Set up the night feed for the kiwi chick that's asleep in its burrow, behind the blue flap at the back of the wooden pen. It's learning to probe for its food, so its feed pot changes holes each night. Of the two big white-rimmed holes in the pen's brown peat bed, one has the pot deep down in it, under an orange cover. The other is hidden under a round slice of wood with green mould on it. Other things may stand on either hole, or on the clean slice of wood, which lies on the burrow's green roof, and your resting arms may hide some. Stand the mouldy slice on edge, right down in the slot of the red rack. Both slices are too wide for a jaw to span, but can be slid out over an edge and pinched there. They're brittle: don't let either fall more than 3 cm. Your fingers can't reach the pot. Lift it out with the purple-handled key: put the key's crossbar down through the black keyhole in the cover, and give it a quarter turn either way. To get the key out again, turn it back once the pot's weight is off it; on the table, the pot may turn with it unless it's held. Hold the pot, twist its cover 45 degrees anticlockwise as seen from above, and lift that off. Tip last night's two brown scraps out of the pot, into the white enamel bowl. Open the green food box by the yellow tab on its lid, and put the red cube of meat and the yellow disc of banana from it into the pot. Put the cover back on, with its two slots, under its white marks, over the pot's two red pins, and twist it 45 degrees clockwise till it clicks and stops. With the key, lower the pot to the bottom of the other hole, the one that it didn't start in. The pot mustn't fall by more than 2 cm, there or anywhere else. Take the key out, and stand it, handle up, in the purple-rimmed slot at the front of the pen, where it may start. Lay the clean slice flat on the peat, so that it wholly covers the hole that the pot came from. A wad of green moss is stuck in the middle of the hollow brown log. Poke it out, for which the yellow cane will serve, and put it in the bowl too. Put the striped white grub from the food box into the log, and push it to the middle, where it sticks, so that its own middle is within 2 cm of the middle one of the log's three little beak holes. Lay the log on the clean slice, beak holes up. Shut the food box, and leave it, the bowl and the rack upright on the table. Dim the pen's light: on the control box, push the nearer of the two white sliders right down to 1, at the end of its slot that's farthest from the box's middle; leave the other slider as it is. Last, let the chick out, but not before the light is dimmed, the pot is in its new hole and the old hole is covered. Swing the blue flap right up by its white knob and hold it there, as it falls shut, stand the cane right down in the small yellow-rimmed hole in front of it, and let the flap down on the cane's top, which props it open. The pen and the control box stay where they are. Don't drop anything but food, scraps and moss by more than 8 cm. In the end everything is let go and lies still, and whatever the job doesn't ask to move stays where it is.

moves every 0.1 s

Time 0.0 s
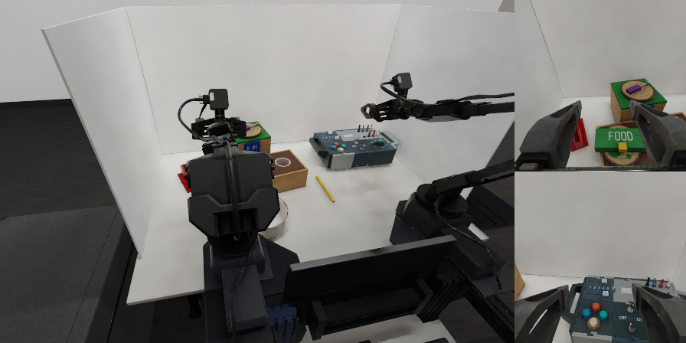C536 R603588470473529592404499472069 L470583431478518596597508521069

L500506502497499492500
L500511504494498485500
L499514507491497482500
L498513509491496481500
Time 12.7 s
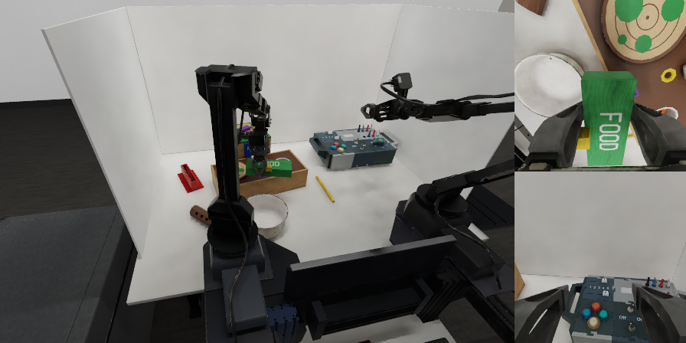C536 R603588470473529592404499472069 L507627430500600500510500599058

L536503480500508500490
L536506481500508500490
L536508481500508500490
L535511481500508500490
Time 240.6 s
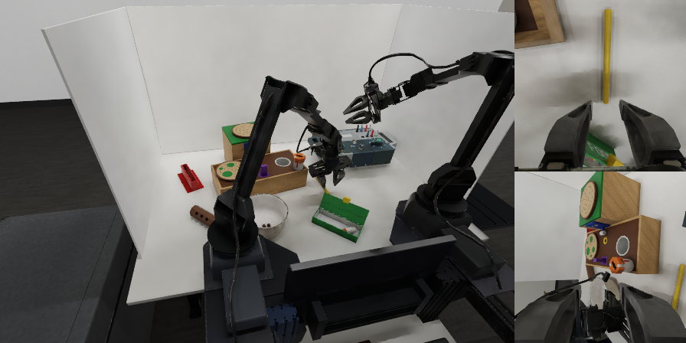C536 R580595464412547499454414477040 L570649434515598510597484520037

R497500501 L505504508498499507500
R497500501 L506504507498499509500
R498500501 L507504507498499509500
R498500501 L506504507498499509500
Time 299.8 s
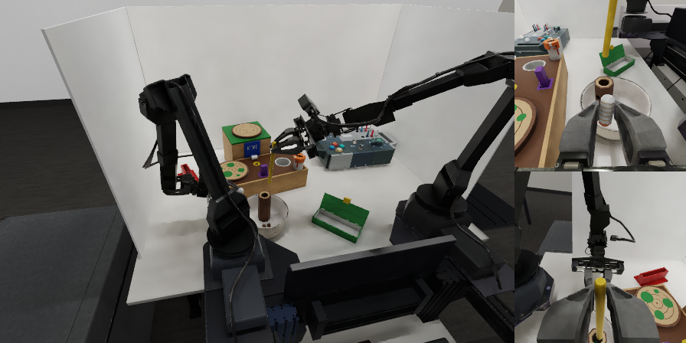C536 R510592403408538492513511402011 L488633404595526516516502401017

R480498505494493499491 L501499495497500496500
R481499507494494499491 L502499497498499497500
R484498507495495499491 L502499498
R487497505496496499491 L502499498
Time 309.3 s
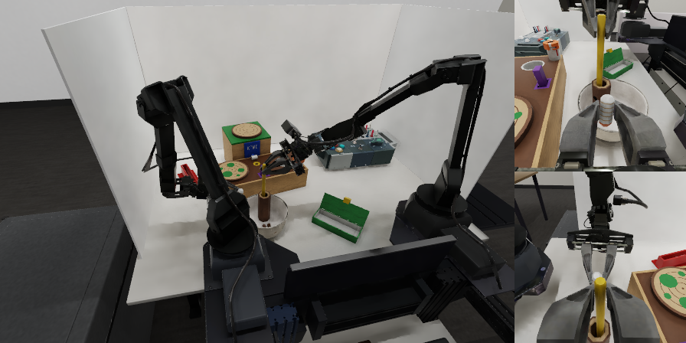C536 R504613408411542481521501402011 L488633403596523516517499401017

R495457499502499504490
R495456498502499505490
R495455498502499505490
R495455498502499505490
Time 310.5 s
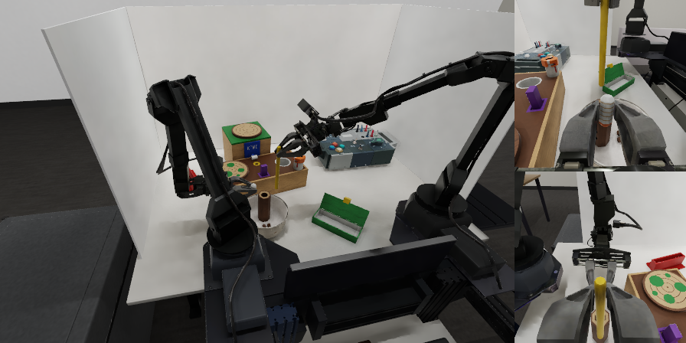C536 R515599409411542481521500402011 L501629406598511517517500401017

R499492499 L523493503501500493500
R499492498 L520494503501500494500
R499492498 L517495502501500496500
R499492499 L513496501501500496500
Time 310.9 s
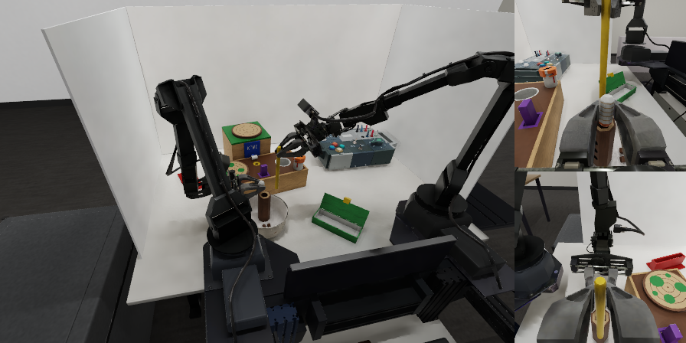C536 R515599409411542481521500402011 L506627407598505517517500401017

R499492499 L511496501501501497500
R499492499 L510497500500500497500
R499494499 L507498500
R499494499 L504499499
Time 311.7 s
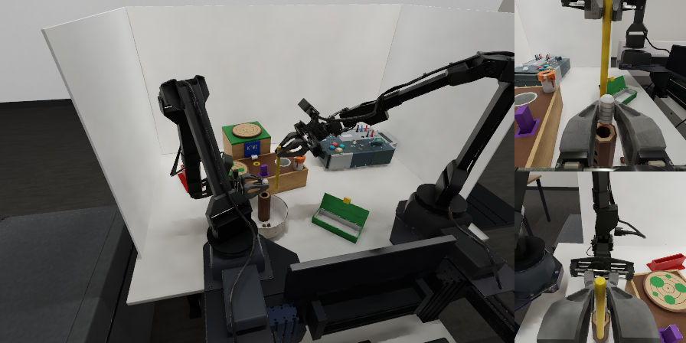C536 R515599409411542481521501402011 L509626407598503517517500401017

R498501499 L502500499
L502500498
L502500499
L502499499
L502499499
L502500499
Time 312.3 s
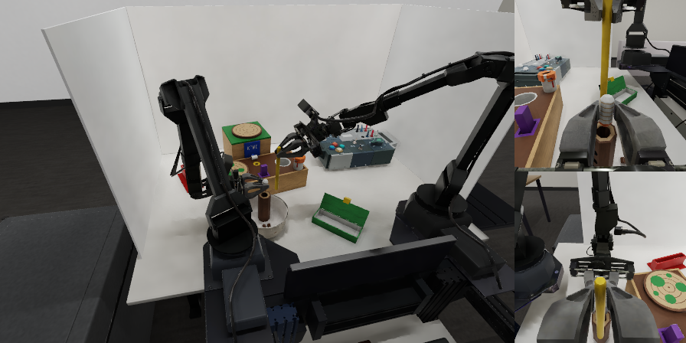C536 R515600409411542481521500402011 L509626407598503517517500401017

R499499499 L502499499
L502499499
L502499499
L502500498
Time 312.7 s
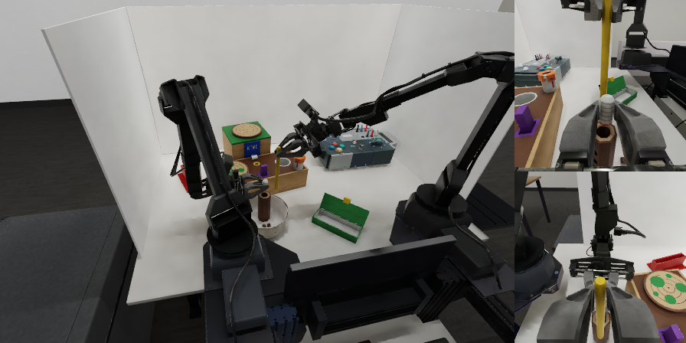C536 R515600409411542481521500402011 L509626407598503517517500401017

L502499499
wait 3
R493497501 L500504502501501501500
R486495503501500501490 L498508505502501501500
R487495503 L498508505
R487497500 L498510506
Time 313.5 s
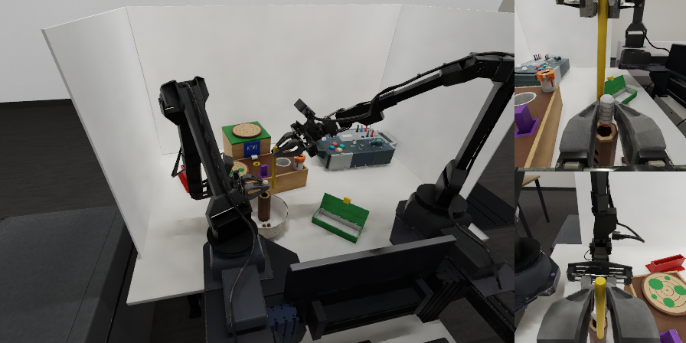C536 R512600410411542481521500402011 L509628408599502516516500401017

R487499500 L498511506502500502500
R489499499 L498509505
R492497498 L498505504
R495496499 L498503503
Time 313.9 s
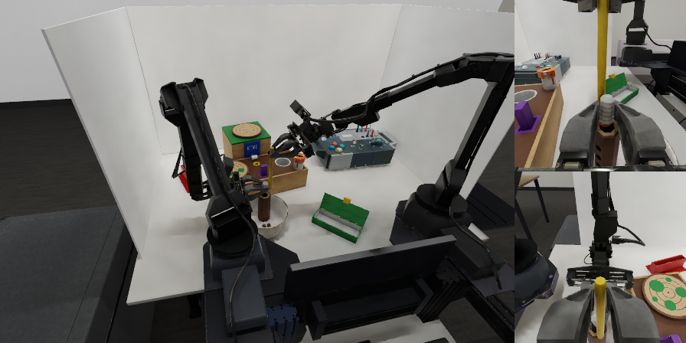C536 R510601410411542481521500402011 L509630408599503516516501401017

R496495499 L499503503
R497496499 L499503503
R499498498 L499502501
R500501496 L500502500500500500500
R502503496500500499490 L501501499
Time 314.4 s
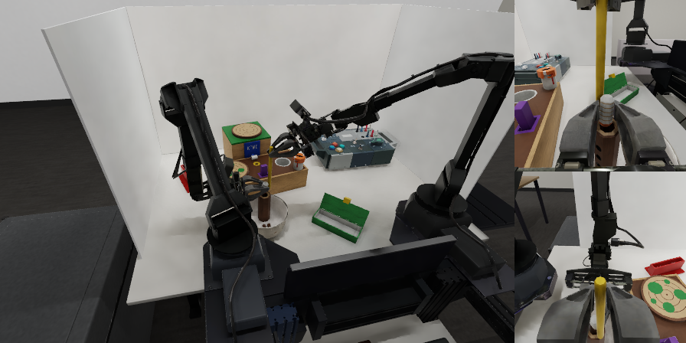C536 R509600410411541482521501402011 L509630409599503516516501401017

R504507495 L501501498
R505508493499499497490 L501501498499500500500
R505508494 L502501497
R504505495 L501501498
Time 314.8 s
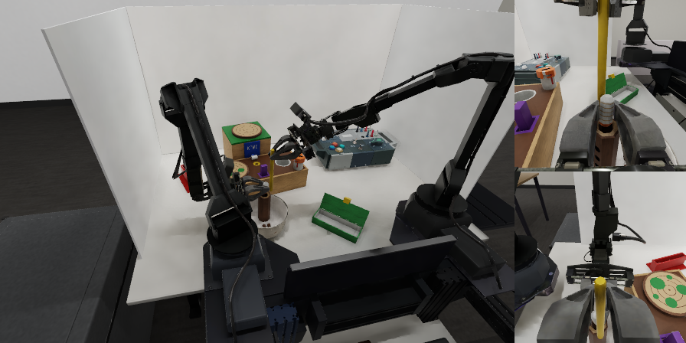C536 R510602409412543481521500402011 L509630408599502516516501401017

R502503496
R502502497
R502502497
R502502496
R501501497
R501501496
R501500496
R501500497
R501500497
R501500497
R501500497
R500499497
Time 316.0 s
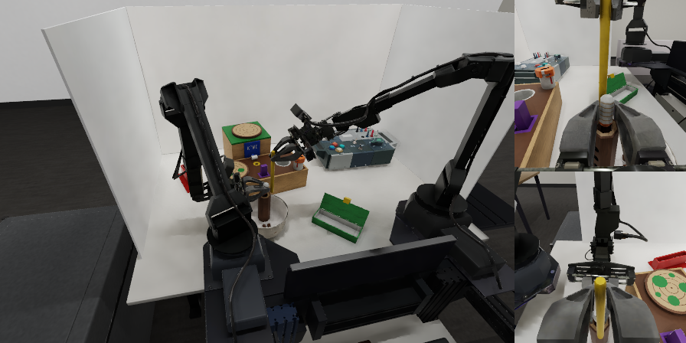C536 R511603409412543481521500402011 L509630408599503516516500401017

hold
hold
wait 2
L500503500
L500506500
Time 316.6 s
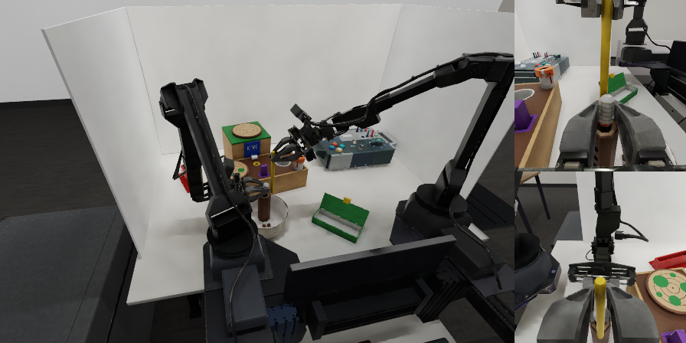C536 R511603408412544480521500402011 L510631408599503516516500401017

L500508501
L500508501
L499509502
L499509503
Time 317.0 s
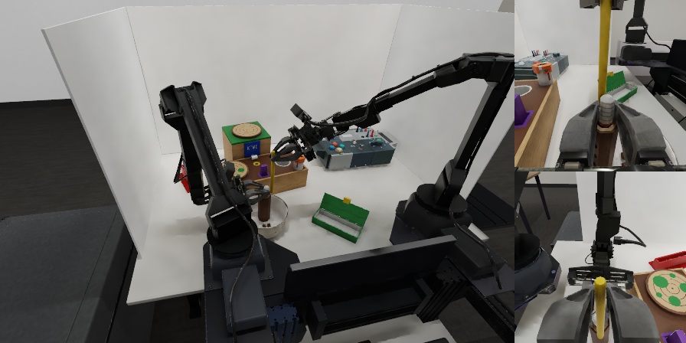C536 R511603408412543481521500402011 L510633407599502516516499401017

L499506503
L499503503
L499501502
L499501502
L499501502
L499501502
L499501502
L499501502
L499501502
L499500502
L499500502
L499500502
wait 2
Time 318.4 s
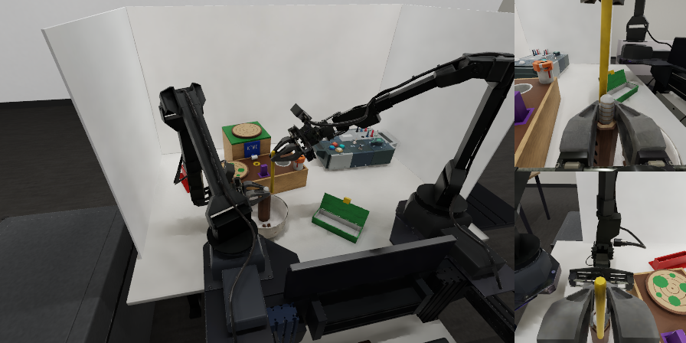C536 R511603408412543481521500402011 L510634407599502517517499401017

hold
hold
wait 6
L500500500500500500514
L500500500500500499506
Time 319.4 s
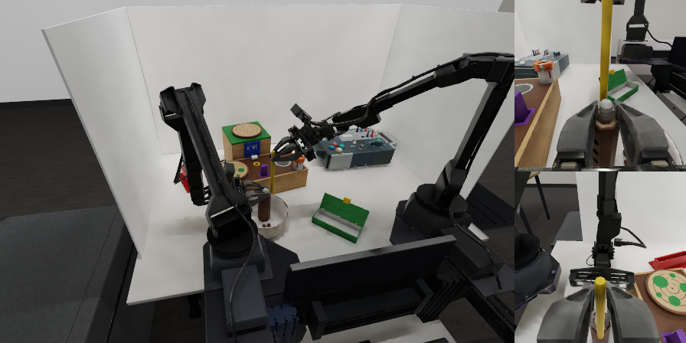C536 R511603408412543481521500402011 L510634408599503516516500401023

hold
hold
hold
hold
hold
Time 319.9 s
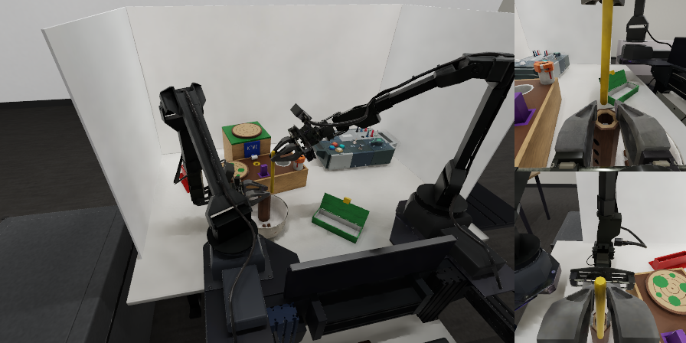C536 R511603408412543481521500402011 L509634408599502516516500401023

hold
hold
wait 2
R488498499 L496497501501500501500
R476494498 L492493502502500502500
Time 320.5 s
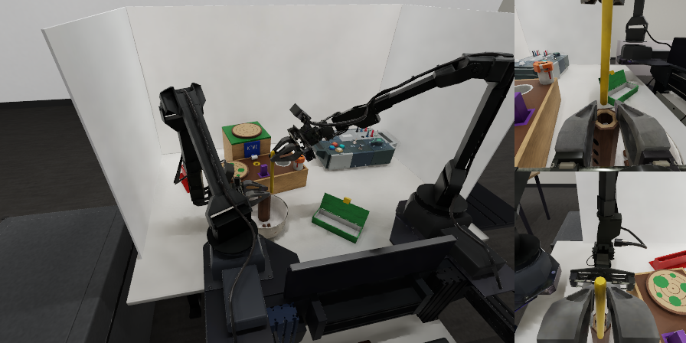C536 R509603408412544481521499402011 L509634408599502516516500401023

R477494498 L489491503
R486496500 L486490503
R494498502 L475495502501499506500
R496498503 L464500502501499511500
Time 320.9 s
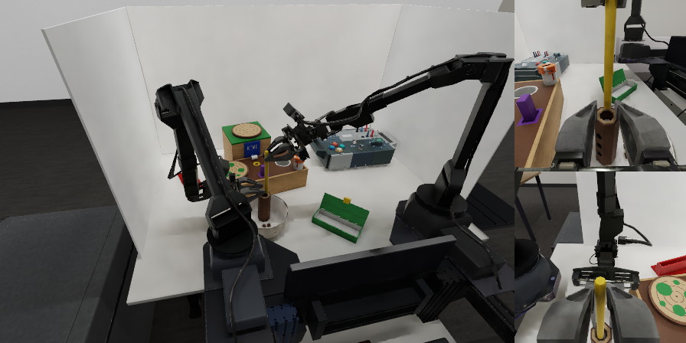C536 R506602407412544480522499402011 L504632408599506515515503401023

R496498504 L458503502500498513500
R496498503 L469503502500498510500
R496498503 L474502499499499509500
R496498503 L476501497499499508500
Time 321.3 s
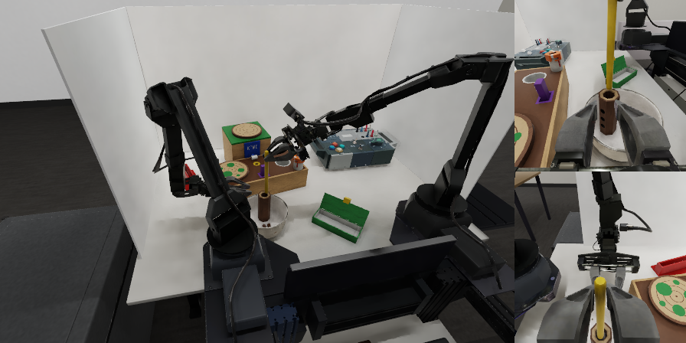C536 R506602407412544480522499402011 L493633407597518515515504401023

R496498503 L475501496499499508500
R496498503 L477501497499498507500
R496499503 L481501498499499506500
R498499502 L484500499499499505500
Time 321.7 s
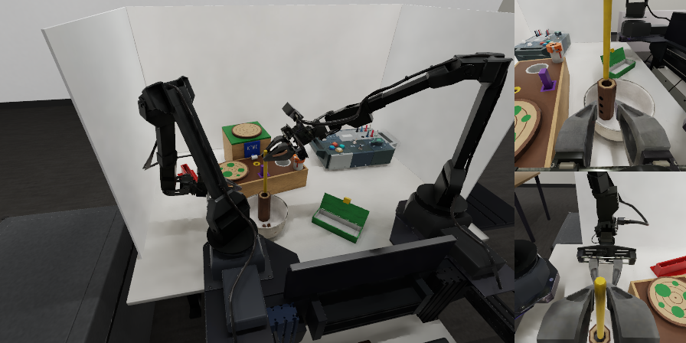C536 R505602407412544480522500402011 L487633406596523515515503401023

L488500500499499504500
L492499501499498503500
L495499502
L496500502
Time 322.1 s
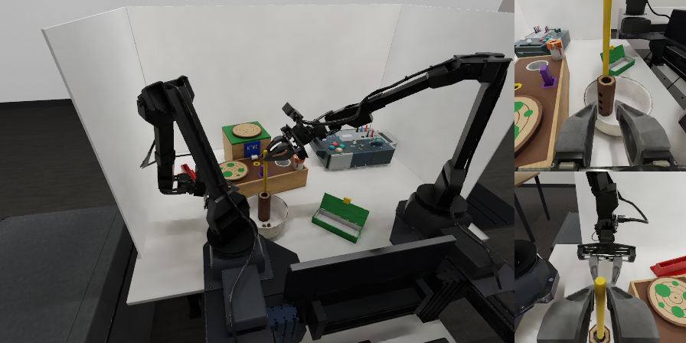C536 R505602407412544480522499402011 L486633406596525515515503401023

L496500502
L499500500499499500500
L501500498499499499500
L503500496498499498500
L505500494497498497500
L504500495497498498500
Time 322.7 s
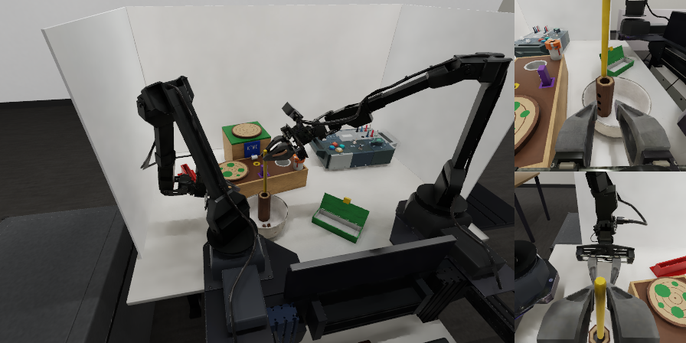C536 R505602407412544480522500402011 L487633405596524515515501401023

L502500497
hold
hold
hold
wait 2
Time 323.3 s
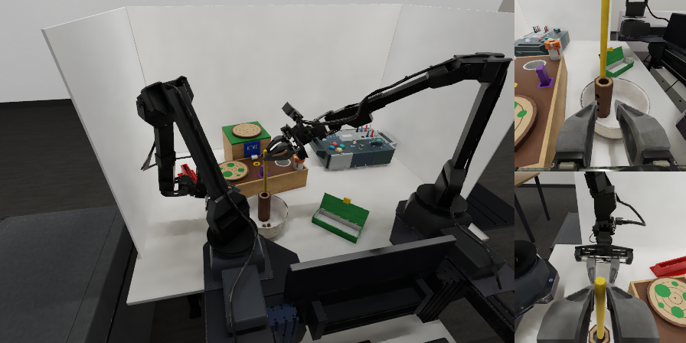C536 R505602407412544480522500402011 L487633404596524515516500401023

hold
hold
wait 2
R499504500
R499509498
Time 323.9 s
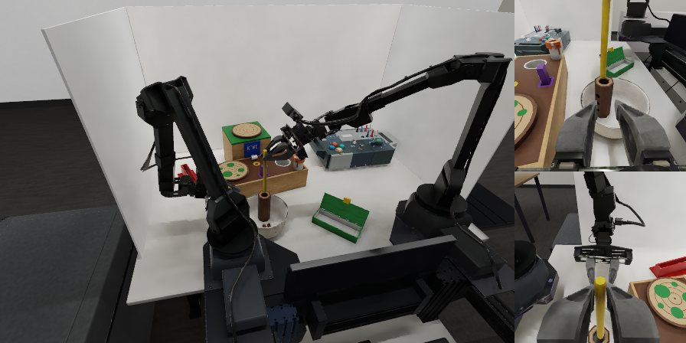C536 R505602408412543481521500402011 L487633404596524516517500401023

R499514499
R501518498
R502515497
R503516496
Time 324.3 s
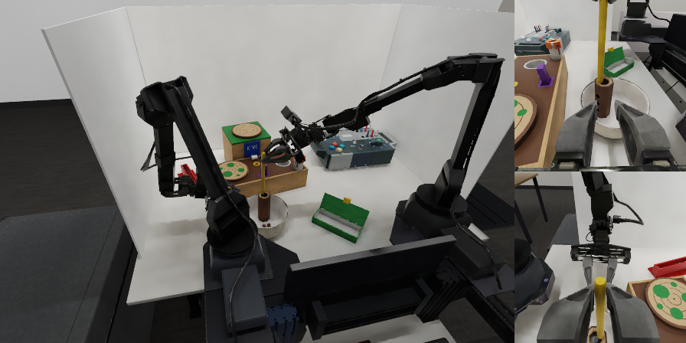C536 R504604408411542482521501402011 L487633404596524516517500401023

R504517496
R505520496
R506520496498500497490
R507523496498500496490
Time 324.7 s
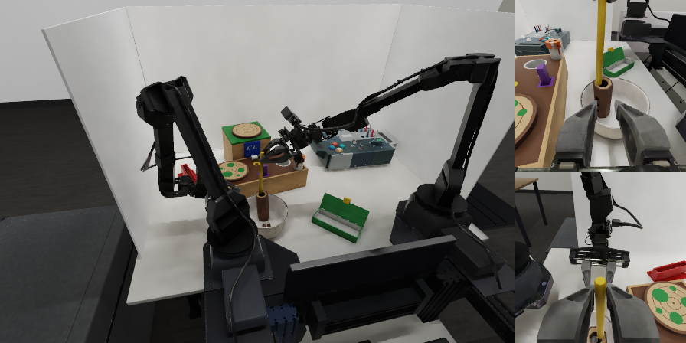C536 R503604409410539482521502402011 L487633404596524516517500401023

R507525495498500495491
R507527495499499495491
R508529495499499494491
R509528495498499494491
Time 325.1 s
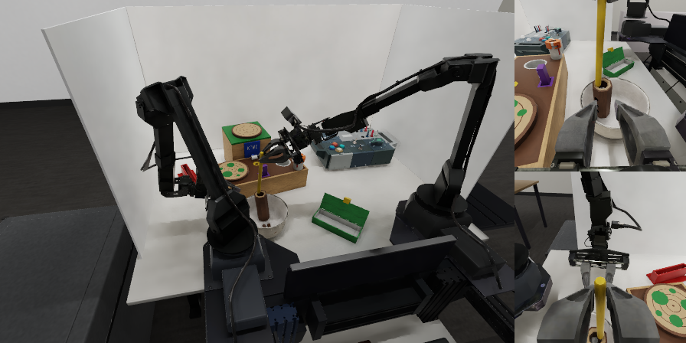C536 R502604409409537482521502402011 L487633404596524516517500401023

R509529495498499493491
R509529494498499493491
R509528495499500493491
R510528495499500493491
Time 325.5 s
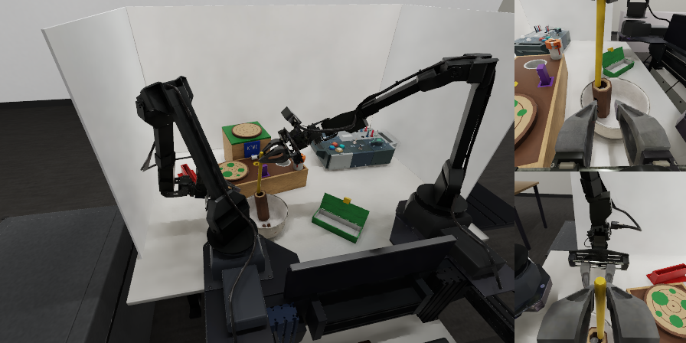C536 R502604409409537482520502402011 L487633404596524516517500401023

R510528495499499493491
R510527494498499493491
R510528494498499493491
R508520495499499495491
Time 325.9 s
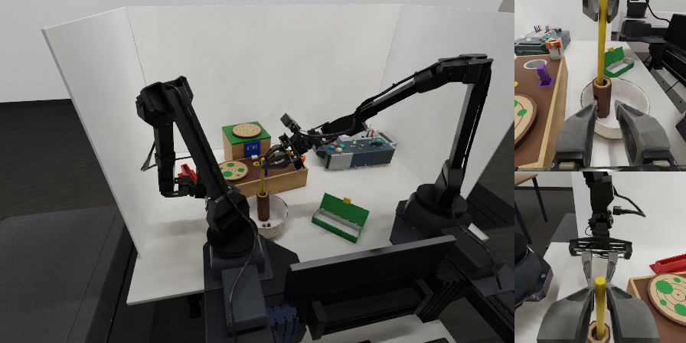C536 R503610408411541481521501402011 L487633404596524516517500401023

R505510495
R505509495
R505509496
R505508496
R505509496
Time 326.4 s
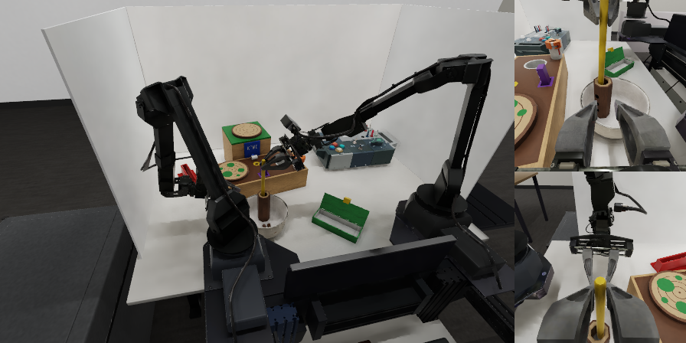C536 R504611408411542481521500402011 L487633404596524516517500401023

R503506496
R503505497
R503505498
R503505498
R503505498
R503505498
R502504497
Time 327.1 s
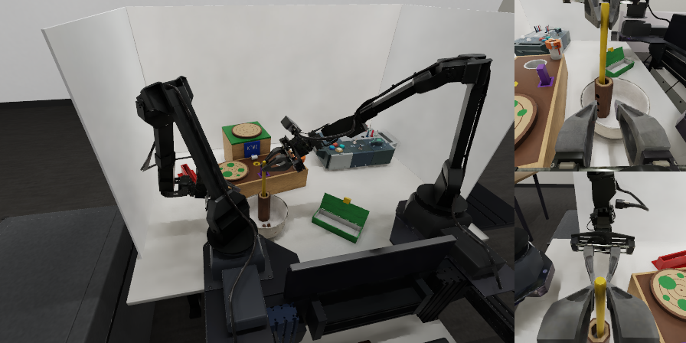C536 R504612408412543481521500402011 L487633404596524516517500401023

R501501498
hold
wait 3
R497486501501500502491 L500495490498499505500
R493470502502500504491 L500489480497497509500
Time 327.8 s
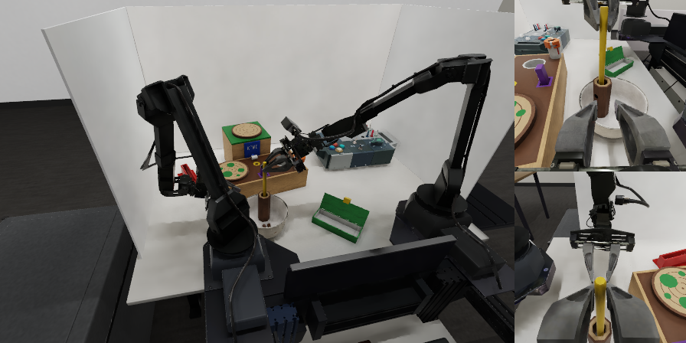C536 R505612407412543481521499402011 L487632403595527516517499401023

R491460504503500505491 L499487476496496511500
R492456504503500506491 L500489487495495514500
R494459502502500504491 L503491499494495517500
R496462500502500503491 L505495518494495517500
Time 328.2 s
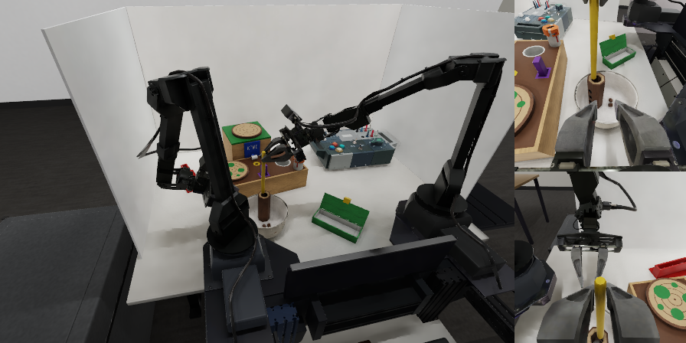C536 R504602408411542481521500402011 L487628399587545521525496403023

R496463500502500503490 L508498531495496516500
R497469499502500503490 L508500531496497512500
R509481505502502502490 L504500531498497511500
R521492511501504501490 L501501531498497510500
